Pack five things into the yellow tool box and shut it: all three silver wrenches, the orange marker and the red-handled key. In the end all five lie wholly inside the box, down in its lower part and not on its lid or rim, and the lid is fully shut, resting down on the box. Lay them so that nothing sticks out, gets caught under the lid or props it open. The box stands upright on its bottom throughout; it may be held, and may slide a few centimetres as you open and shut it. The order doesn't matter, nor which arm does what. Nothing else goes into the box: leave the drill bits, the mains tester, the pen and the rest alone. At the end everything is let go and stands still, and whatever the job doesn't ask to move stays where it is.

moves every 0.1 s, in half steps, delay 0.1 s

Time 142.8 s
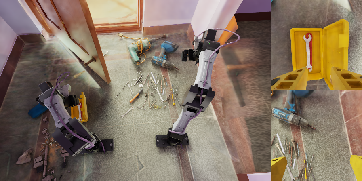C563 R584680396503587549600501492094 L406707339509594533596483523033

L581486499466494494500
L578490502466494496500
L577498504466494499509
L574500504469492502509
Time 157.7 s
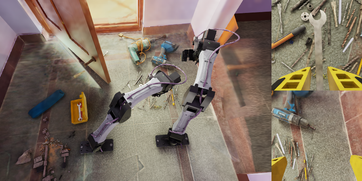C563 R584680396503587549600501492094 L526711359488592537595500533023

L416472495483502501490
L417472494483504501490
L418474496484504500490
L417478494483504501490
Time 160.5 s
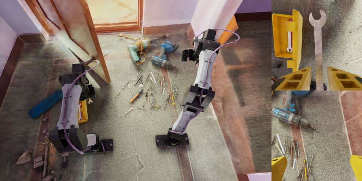C563 R584680396503587549600501492094 L429695340497599515594498535023

L450524466515516486490
L451526470518518489490
L450530475522518490490
L451532480525520493490
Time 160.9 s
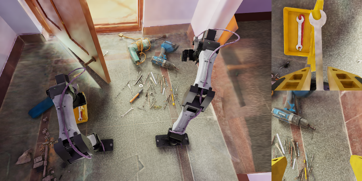C563 R584680396503587549600501492094 L418698331499598520594494535023

L448538489528520495490
L446540498530522500490
L467528510525520498490
L470528524526520501490
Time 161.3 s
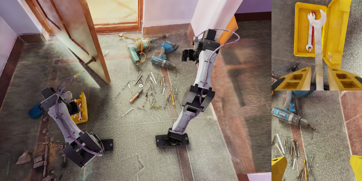C563 R584680396503587549600501492094 L408705324500596527594491533023

L472528531526518501490
L469534526524514500490
L477522525521510497490
L485520532518510495490
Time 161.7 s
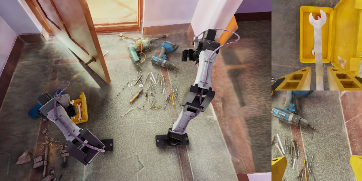C563 R584680396503587549600501492094 L403710324498594533596492528023

L491522535517510493490
L492528533514508491490
L493526529514506491490
L493522529512506492490
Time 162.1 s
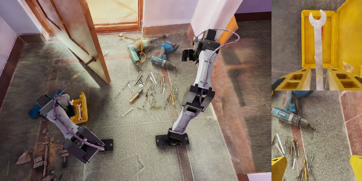C563 R584680396503587549600501492094 L401712326499593536596492525023

L495520527512504492490
L496522526512504492490
L496522526512504489490
L500518524512504489490
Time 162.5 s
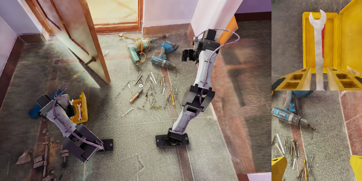C563 R584680396503587549600501492094 L400715327498593537597492525023

L500512521511504491490
L503508518511504491490
L504508517511504491490
L507508517509504490490
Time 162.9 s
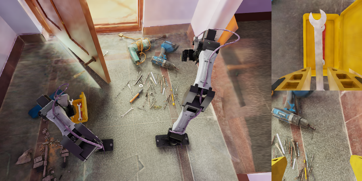C563 R584680396503587549600501492094 L399716328498592538597492524023

L508508515509504490490
L506506514508504491490
L505504510505502494490
L503500505
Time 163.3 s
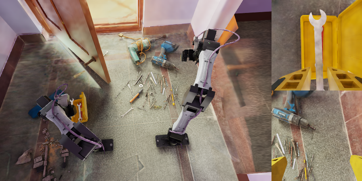C563 R584680396503587549600501492094 L400717329502591541597488523023

hold
hold
hold
hold
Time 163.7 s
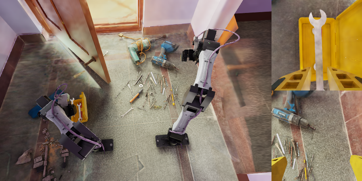C563 R584680396503587549600501492094 L400716330503591542597486522023

L500524503
L500546506
L501564508
L498558514
L493544517503498505490
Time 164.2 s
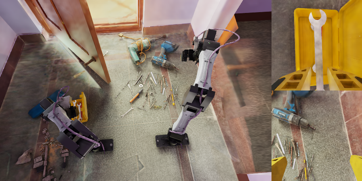C563 R584680396503587549600501492094 L401725329506591540596484523023

L488524519505500507490
L490510515505500507490
L491500513503500505490
L499508510
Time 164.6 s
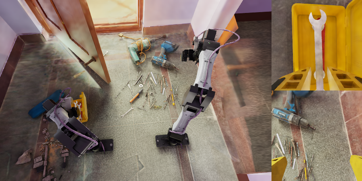C563 R584680396503587549600501492094 L400729331504591542596485523023

L505516507
L509522505
L506516505
L502512507
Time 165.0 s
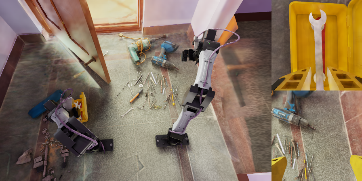C563 R584680396503587549600501492094 L401732331504591542596485522023

L502512507
L505516507
L506518505
L503514505
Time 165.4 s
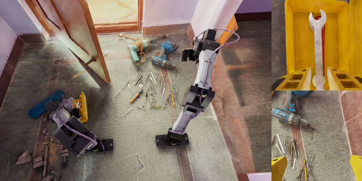C563 R584680396503587549600501492094 L402734331504590542596485522023

L500508506
L498502506
L499500504
hold
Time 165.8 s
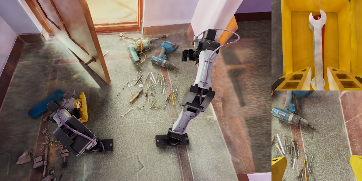C563 R584680396503587549600501492094 L402735332504590543596485522023

hold
hold
hold
hold
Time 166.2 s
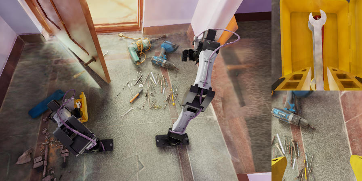C563 R584680396503587549600501492094 L402735332504590543596485522023

hold
hold
hold
hold
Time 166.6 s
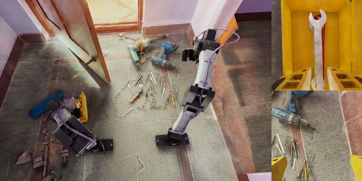C563 R584680396503587549600501492094 L402735332503591542596486523023

L499500501500500500514
L499500501500500500508
L499500501500500500506
hold
hold
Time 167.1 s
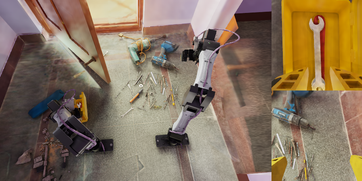C563 R584680396503587549600501492094 L402735332503591542596486523031

hold
hold
L493480499
L489460498
L484436494
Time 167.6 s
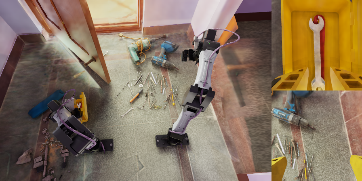C563 R584680396503587549600501492094 L402735332503591542596486523031

L485422490
L492412485503502503500
L502408486506506502500
L513406488506512502500
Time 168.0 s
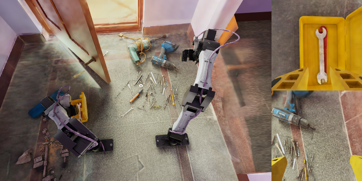C563 R584680396503587549600501492094 L398723333501590543597488523031

L522406490506516502500
L539410495504520501500
L554414497503526500500
L574432501498532496507
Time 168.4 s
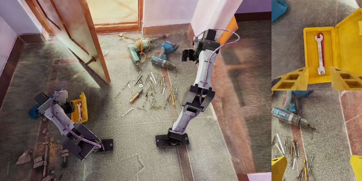C563 R584680396503587549600501492094 L399709333499589545598492517031

L590448507494538495507
L601476507487540494500
L599492505481540494500
L592508502479536497500
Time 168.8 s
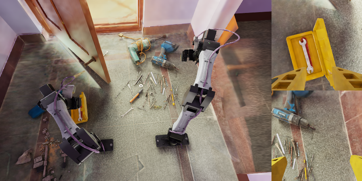C563 R584680396503587549600501492094 L412703337510590542599491496037

L582518501477532499500
L575530500475528502500
L572536500473526503500
L571542496473526506500
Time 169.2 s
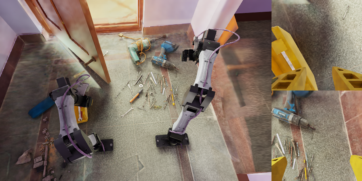C563 R584680396503587549600501492094 L427705339518594529596489475037

L568546493472524507500
L566548489474522511500
L564552488475522513500
L561552485477522514500
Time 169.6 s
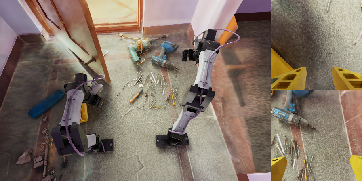C563 R584680396503587549600501492094 L440712340519597513590488459037

L560552486478520515500
L560552484481520518500
L561552482483520519500
L560550481486520522500
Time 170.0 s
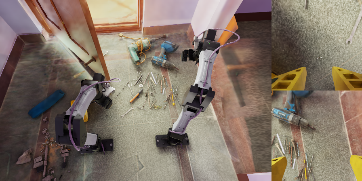C563 R584680396503587549600501492094 L453720338513599500583489446037

L560550481486518522500
L558546482489518522500
L560542484491516522500
L559532491497514519500
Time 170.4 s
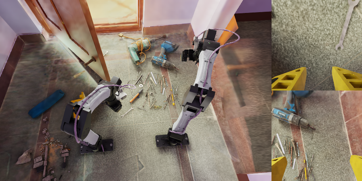C563 R584680396503587549600501492094 L465728335502600492575493434037

L554522500500510516500
L543514503502506513500
L523508504502502510500
L514504502501500508500
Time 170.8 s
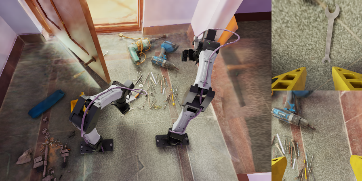C563 R584680396503587549600501492094 L475733334495599490569496428037

L514502502501500508500
L517504502499502507500
L514504499499502507500
L510504498499502507500
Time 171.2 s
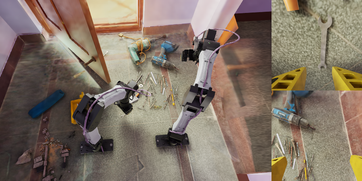C563 R584680396503587549600501492094 L479734334494599491568498427037

L508502499499500507500
L510502501499502507500
L510502501499502507500
hold
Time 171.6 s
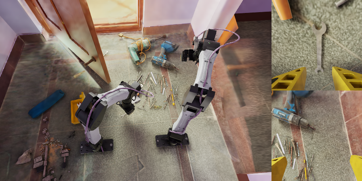C563 R584680396503587549600501492094 L482735334492599491567499426037

hold
L493498499
L493498499
L491498498
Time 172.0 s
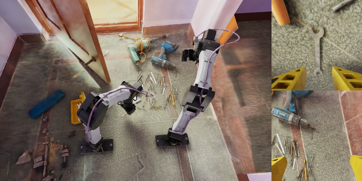C563 R584680396503587549600501492094 L483735335491599492566500425037

L491498495
L493498493
L496500496
hold
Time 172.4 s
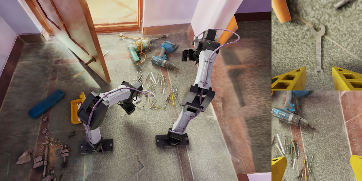C563 R584680396503587549600501492094 L482735334489599491566500425037

hold
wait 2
L501516501501500499496
L503528503
L503530503
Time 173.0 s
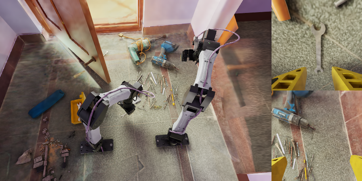C563 R584680396503587549600501492094 L482735334489599491566500425035

L500536500
L499534499
L499534499
L499526499
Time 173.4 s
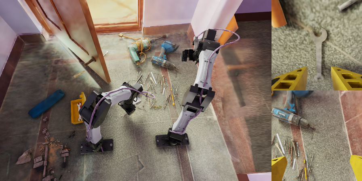C563 R584680396503587549600501492094 L482739335489599491566500425034

L499524499
L499524499
L497528497
L496530496
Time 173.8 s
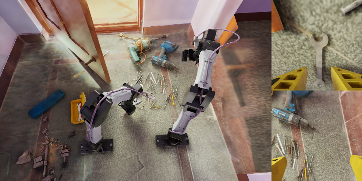C563 R584680396503587549600501492094 L483742335490599492566501425034

L496526496
L497520497
L497518497
L496518496
L496518496
L496518496
L495518493
L495518493
L495518493
L494518495
L494518495
L494518495
L495518493
L495518493
L495518493497502500467
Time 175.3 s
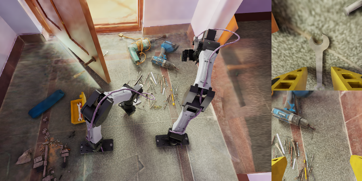C563 R584680396503587549600501492094 L483743335489599491566501425034

L494518495497502500467
L494518495499502501483
L495518493499502501483
L495518493499502501483
L494496495
L494474495
L494448495
L496424496
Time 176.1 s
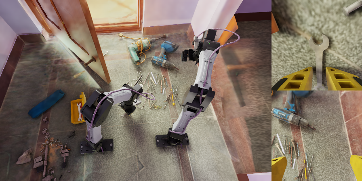C563 R584680396503587549600501492094 L483743335489599491566500425019

L499402499
L500388500
L497384497
L492386491
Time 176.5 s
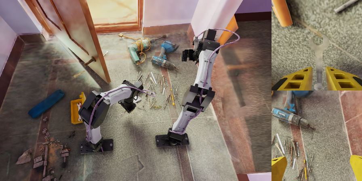C563 R584680396503587549600501492094 L483733336489599491566500425019

L489388488
L488390487
L488388487
L486388485
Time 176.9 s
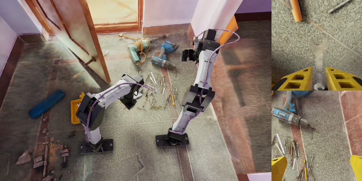C563 R584680396503587549600501492094 L484720336489599491566500425019

L485414484
L483440483
L483460480
L488466487
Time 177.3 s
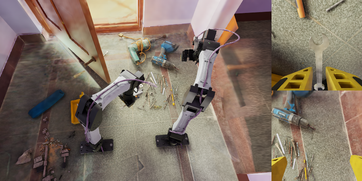C563 R584680396503587549600501492094 L484712336488599490566500425019

L492466491
L494470495504500496490
L499478499
L500490500
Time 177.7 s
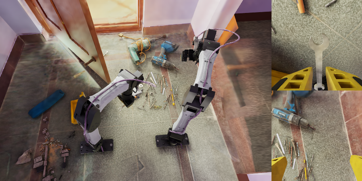C563 R584680396503587549600501492094 L482708335489599491566500425019

hold
L501504501
L501504501
L501504501
L501504501
L503504503
L504504501
L503504500
L501504501
L501504501
L499504504
L487502512500494500490
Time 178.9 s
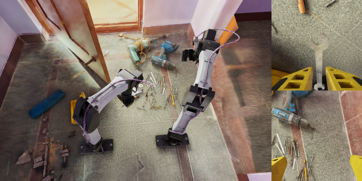C563 R584680396503587549600501492094 L482707334489599491566501425019

L469498526500486497490
L447494539500478497490
L425490551501470496490
L410486554504466493490
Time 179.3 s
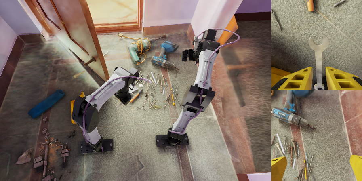C563 R584680396503587549600501492094 L477707339490599491572500430019

L394480553504462490490
L381474550506458490490
L369468542509456490490
L363464531512454489490
